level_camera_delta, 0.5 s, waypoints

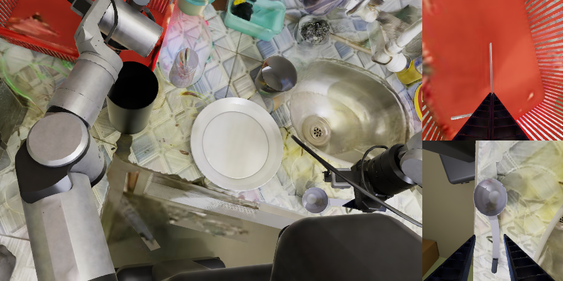R 553 750 86, -3 98 -19, 10 20 98, 46. L -38 795 486, -11 87 47, 49 -36 79, 3. Camera 842, 25 93 26, 97 -26 0

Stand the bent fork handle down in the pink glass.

R500500500500500500499 L549456491497547530497
